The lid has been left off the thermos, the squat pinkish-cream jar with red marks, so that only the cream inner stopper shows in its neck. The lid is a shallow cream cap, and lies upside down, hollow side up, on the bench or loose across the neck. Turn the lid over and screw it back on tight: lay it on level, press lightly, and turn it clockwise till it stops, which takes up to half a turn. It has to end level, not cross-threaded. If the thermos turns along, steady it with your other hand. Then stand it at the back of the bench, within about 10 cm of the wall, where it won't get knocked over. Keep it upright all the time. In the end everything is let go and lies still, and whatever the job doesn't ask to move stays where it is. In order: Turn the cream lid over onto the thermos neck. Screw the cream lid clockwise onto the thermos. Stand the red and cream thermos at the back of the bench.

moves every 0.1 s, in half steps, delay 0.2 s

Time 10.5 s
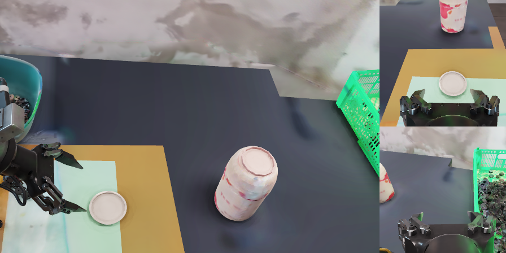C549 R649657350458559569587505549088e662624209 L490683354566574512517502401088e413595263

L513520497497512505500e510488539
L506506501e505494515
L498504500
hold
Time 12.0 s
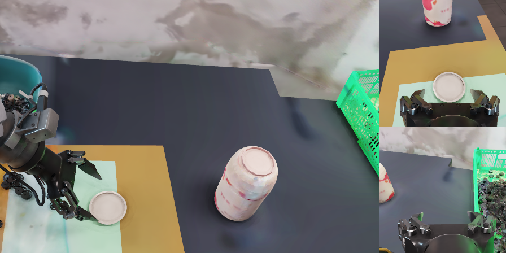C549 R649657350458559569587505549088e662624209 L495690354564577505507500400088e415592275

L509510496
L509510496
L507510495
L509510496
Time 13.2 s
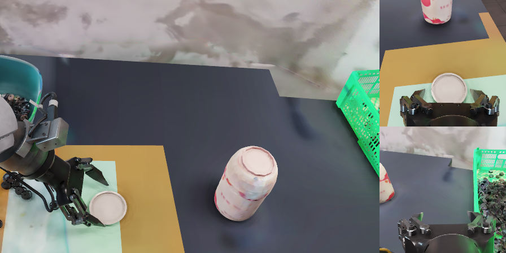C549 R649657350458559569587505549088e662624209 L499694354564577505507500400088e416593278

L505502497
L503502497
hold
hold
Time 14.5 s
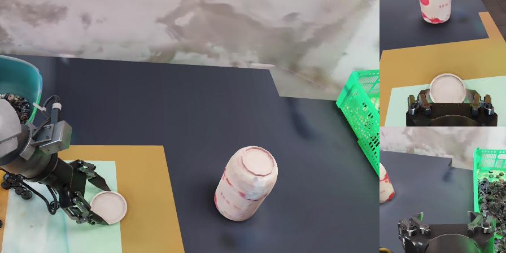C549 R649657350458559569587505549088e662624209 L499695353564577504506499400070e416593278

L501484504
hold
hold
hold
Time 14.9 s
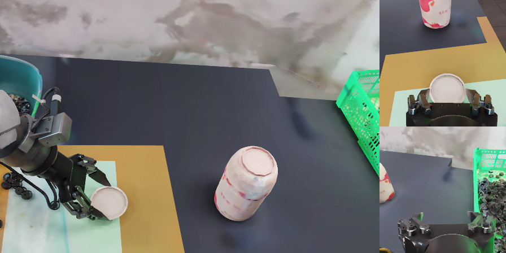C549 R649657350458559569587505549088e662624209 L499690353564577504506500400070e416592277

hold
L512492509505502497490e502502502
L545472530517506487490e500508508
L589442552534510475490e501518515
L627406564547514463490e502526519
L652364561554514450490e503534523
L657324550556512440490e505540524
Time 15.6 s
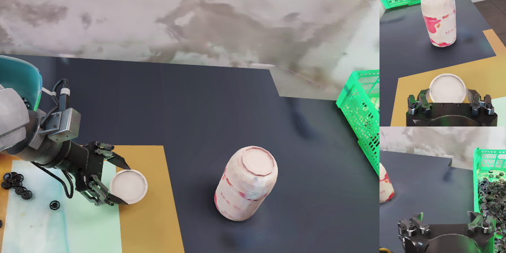C549 R649657350458559569587505549088e662624209 L515678364576563516502522402070e416595279

L643292529554512432490e506544522
L617274507550510429490e506546520
L580280489541506431490e505544515
L546306475534506438490e506540511
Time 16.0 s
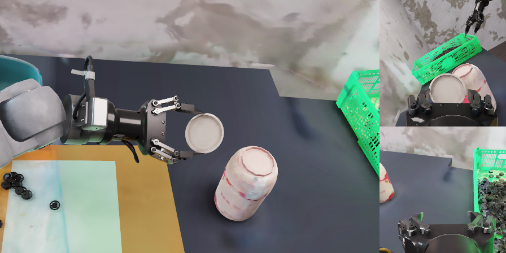C549 R649657350458559569587505549088e662624209 L544636372596513526515555418070e417603282

L520350476525506452490e504532509
L506412483513504470490e503520505
L502464492505500487490e502508502
L503494497
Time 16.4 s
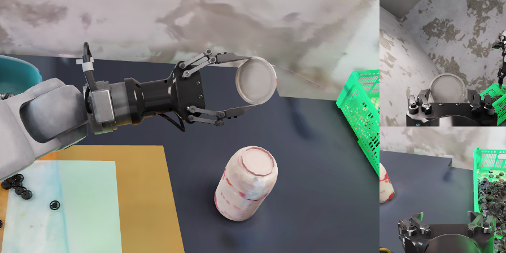C549 R649657350458559569587505549088e662624209 L550604368594475521533561428069e418608284

hold
hold
hold
R494498501500498502500e503498503
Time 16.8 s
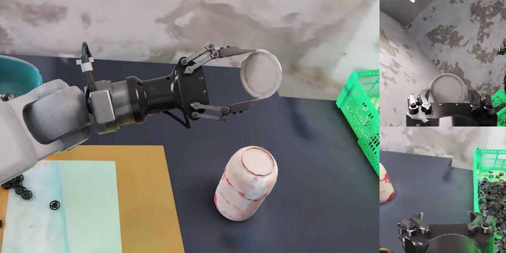C549 R649657350458559569587505549088e663624210 L550603367594473521534561428069e418609284

R478492506499492506500e515488514
R454486513497484512500e533476530
R435478517494476517500e547464547
R415472516491470523500e558456564
R400464517490466528500e562450581
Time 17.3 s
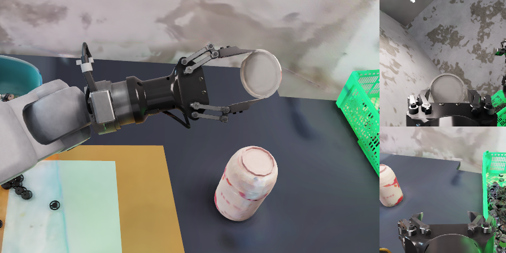C549 R642655352449557565582511556088e667621214 L550603367594473522534561428069e418609284

R386456516487462534500e565448598
R379450513484458537500e563446618
R371444509481456541500e555450633
R371438509478458546500e543456644
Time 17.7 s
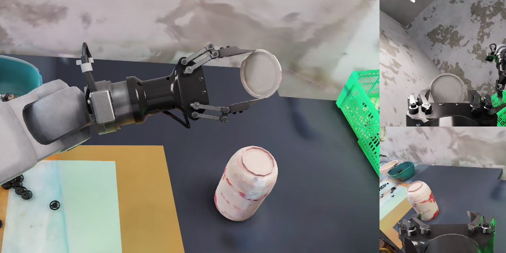C549 R618646355422546543560533573088e679611232 L550603367594473522534561428069e418609284

R373432510475460548500e530466654
R379432511473462549500e515478659
R383430514471464551500e500490660
R392436518469468551500e485502656
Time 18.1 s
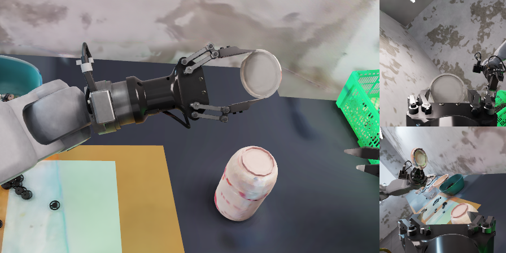C549 R587629356401514506513562577088e687603265 L550603367594473522534561428069e418609284

R403440522467472548500e472514647
R414448529468476546500e463522635
R424458531468480542500e455528623
R434468533471484539500e453532604
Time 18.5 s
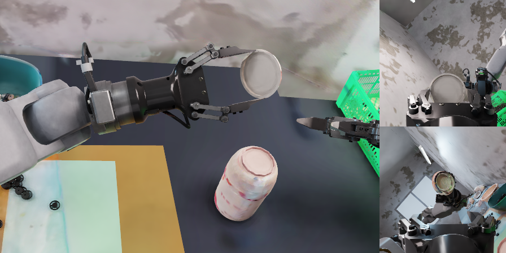C549 R568616359403480488477575562088e684604292 L550603367594473522534561428069e418609284

R446476531474486533500e453534586
R457486528478490526500e459530567
R471490522484494517500e470522545
R483496513492498510500e482514525
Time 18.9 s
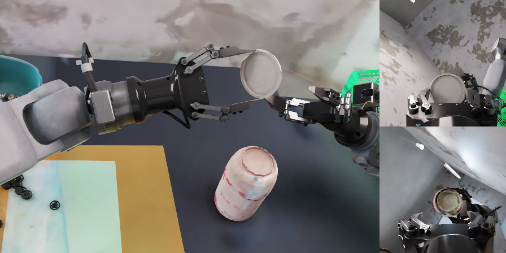C549 R554608366415450484448575541088e675610313 L550603367594473522534561428069e418609284

R494500507e492506510
hold
hold
hold
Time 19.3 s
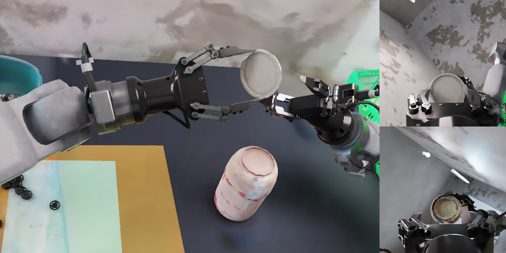C549 R552607367418445485444574537088e671612317 L550603367594473522534561428069e418609284

hold
R494498501
R490496500
R488496497
R489496496e493472515
R489496496e490468516
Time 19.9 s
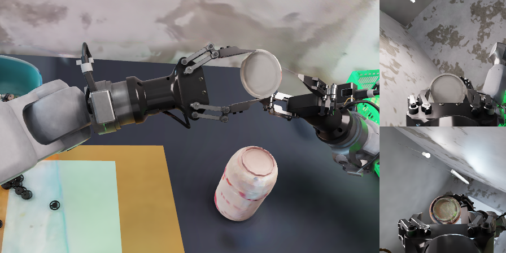C549 R551607368417445486444574537088e671612318 L550603367594473522534561428069e418609284

R487496493
R493498496
R493496496
R491496496
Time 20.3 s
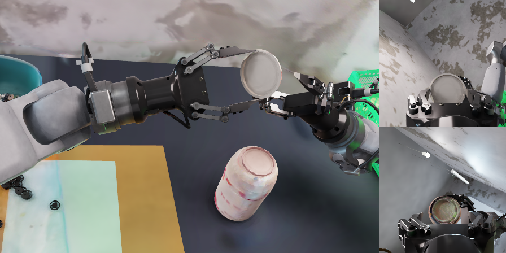C549 R549606367418445485444574537088e670608320 L550603367594473522534561428069e418609284

R491494496e494484509
R491494496e494482509
R489494496
R489496496
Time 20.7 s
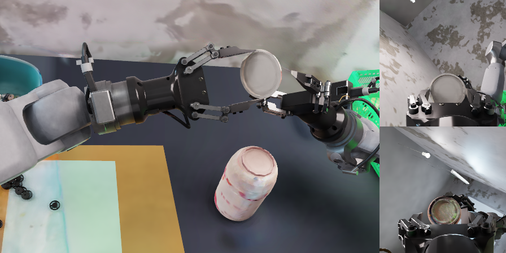C549 R547605367418445486444574538088e669607321 L550603367594473522534561428069e418609284

R491496496
R495496497
R497498497
hold
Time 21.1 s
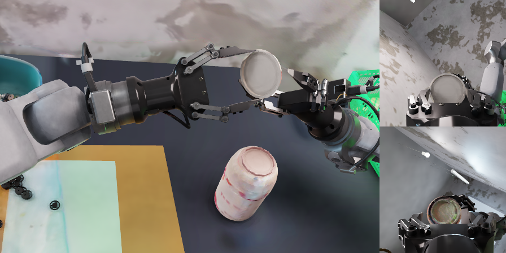C549 R546605367417445485444574537088e668606322 L550603367594473522534561428069e418609284

R498498498500498500460
R498498498500498500460
R498498498500500500460
R498502500500500498460
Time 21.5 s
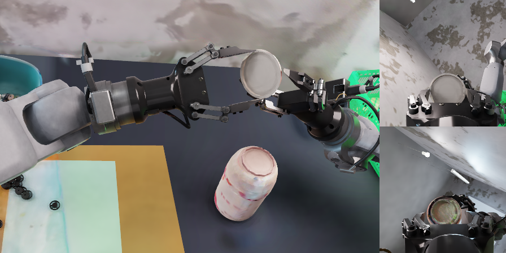C549 R546604366418445485444574537074e668606322 L550603367594473522534561428069e418609284

R498502500500500498460
R498502500500500498460
hold
hold
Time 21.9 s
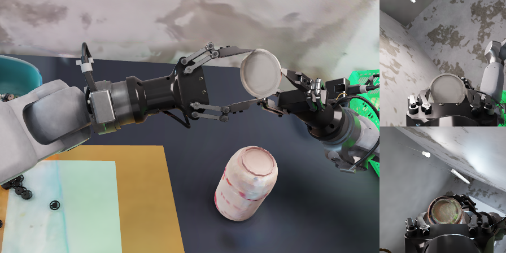C549 R546604366418445485444574537069e668606322 L550603367594473522534561428069e418609284

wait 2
L500500500500502500520
L500500500500502500520
L500500500500500500517
L498500502500498500506
hold
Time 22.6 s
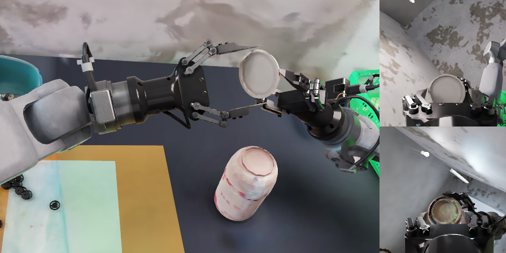C549 R546605366417446485445575537069e668606322 L550603367594473521534561428087e418609285

hold
hold
R504498501 L496500499
R508496502 L492502498
R512496503 L490502498
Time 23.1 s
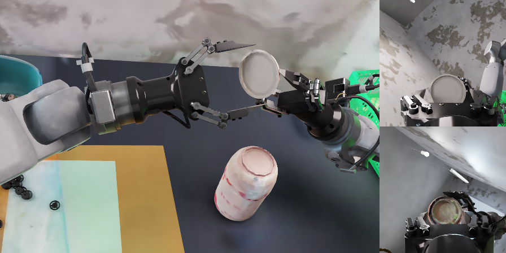C549 R546605366417446485445575537069e669606322 L550603367594473521534561428087e418609284

R509498504 L492502498
R505500503 L496502499
R503500503 Le500488502
R503500503 Le500488502
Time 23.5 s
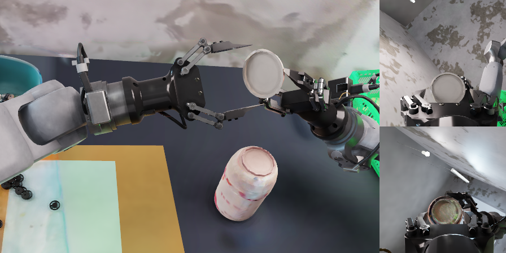C549 R547604366417446485444574537069e669606321 L548603367594473521534561428087e417609283

hold
hold
hold
hold
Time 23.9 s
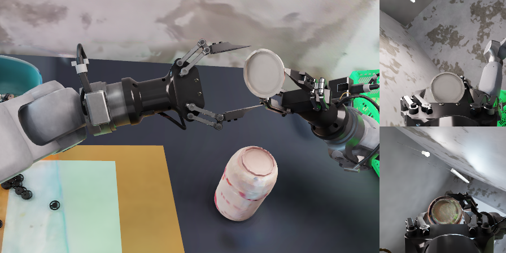C549 R547604367417446485445574537069e669606321 L548604367594473522534561428087e417608283

hold
L503516505493500503500e500496502
L511560515476496509500e501490504
L518622520455494521500e502482509
L518674510439492528500e504476511
L508706491430492532500e504472511
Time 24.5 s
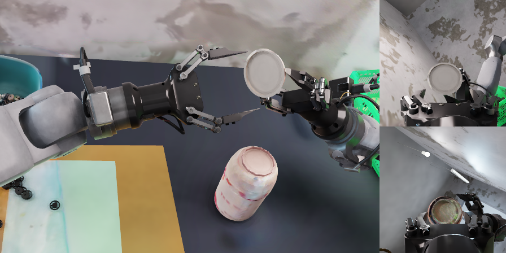C549 R547604367417446485445574537069e669606321 L550616371595484528533550420087e417606284

L495718464425492535500e504470511
L484700443431494534500e504472509
L481658437445496527500e505476507
L483598453466498517500e503484505
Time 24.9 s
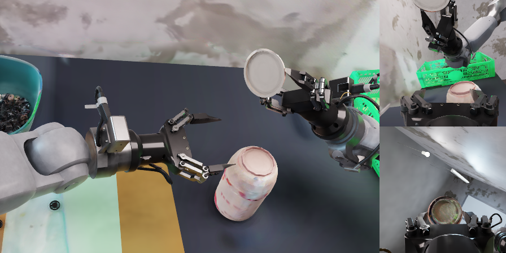C549 R547604367417446485445574537069e669606321 L548659366591523533531512406087e418601286

L493540476486500507500e502492502
L499506494
hold
hold
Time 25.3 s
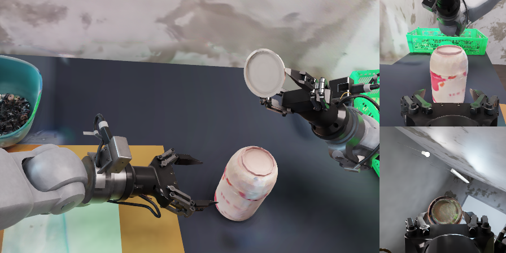C549 R547604367417446485445574537069e669606321 L546671360589534530532500405087e418598286

L503502497
L503502497
hold
hold
hold
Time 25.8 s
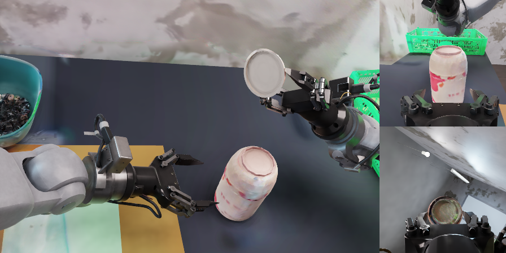C549 R547604367417446485445574537069e669606321 L546671360589534530532500405087e420600289

L527514508e513512527
L577538523e535542575
L596544521e543554585
L558524508e527534547
L513506505
L496500507
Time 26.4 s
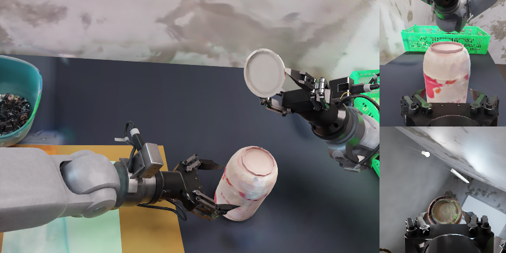C549 R547604367417446485445574537069e669606321 L559677362589534530532500405087e424605298

L497500505
L497500503
L497500503
hold
L501502504
L505502503
L509502504
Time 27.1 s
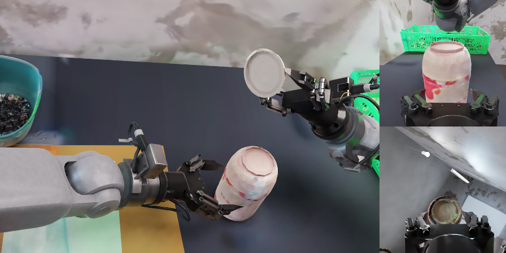C549 R547604367417446485445574537069e669606321 L560678363589534530532500405087e425606299

L510502502e512486519
L509504504e512484519
L508504502
L507504504
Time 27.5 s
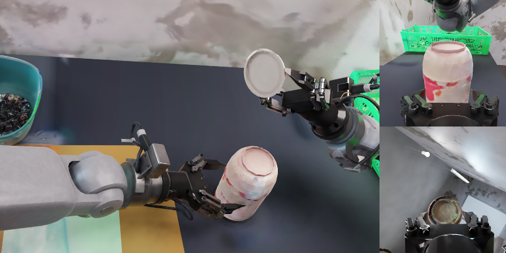C549 R547604367417446485445574537069e669606321 L562678364589534530532500405087e426605301

L509504504
L510504502
L506502501e508490510
Le505488507
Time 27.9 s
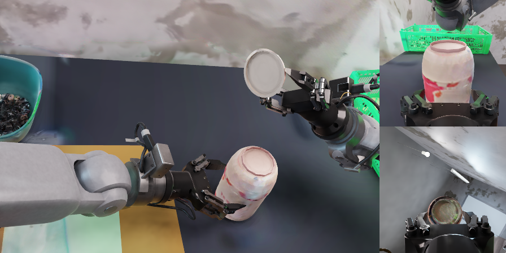C549 R547604367417446485445574537069e669606321 L563679365589535530532500405087e428604304

hold
hold
hold
L500498500500500500460
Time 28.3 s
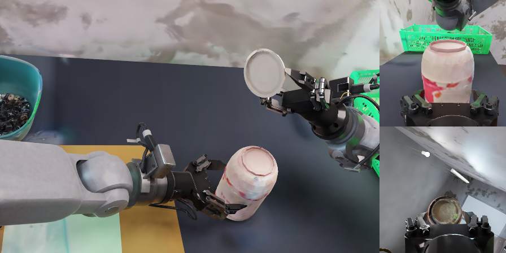C549 R547604367417446485445574537069e669606321 L564679365589534530532500405087e429603305

L500498500500500500460
L500500500500500500460
L500500500500500500460
L500500500500500500460
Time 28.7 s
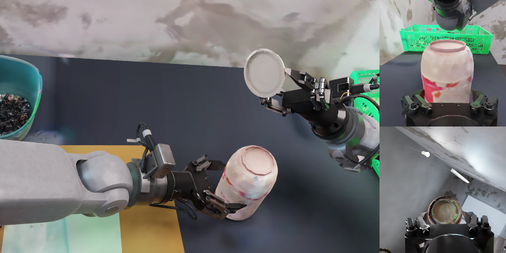C549 R547604367417446485445574537069e669606321 L564679365589534530532500405085e429603305

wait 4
R495502497504498499490e497498505
R479510485513498495490e488492516
R459518471529496490490e478482528
R444530455544492485490e467470540
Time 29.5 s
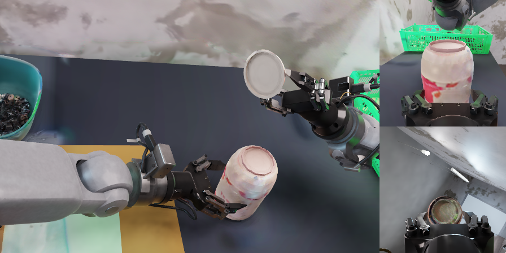C549 R547604366417447483445574539069e668605322 L564679365589534530532500405085e429603305

R438542446557488484490e455456548
R441556440567484482490e446442550
R449570440578478478490e438428548
R467582446585472477490e434416541
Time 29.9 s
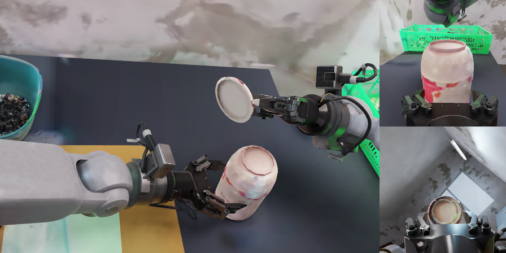C549 R536613356414466462449562560069e661598329 L564679365589534530532500405085e429603305

R488592461589466478490e427406533
R516600481591460477490e424398522
R542594505589456474490e425392508
R565580530584454473490e426394494
